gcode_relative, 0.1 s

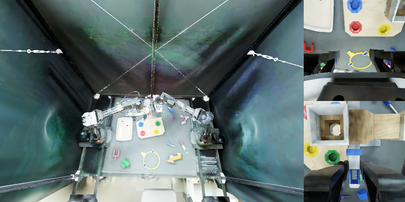R 207 -22 223, -4 25 -97, 98 18 0, 15. L 83 92 274, -25 -5 -97, 21 -98 -1, 53. Camera -218 19 1240, 44 -2 -90, 1 -100 2

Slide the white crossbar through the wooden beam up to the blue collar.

T1 G91 G1 X1.1 Y0.1 Z0.9 A-0.7 B-0.1 C0.1 S0.0
T2 G91 G1 X0.0 Y0.0 Z0.0 A0.0 B0.0 C0.0 S53.4
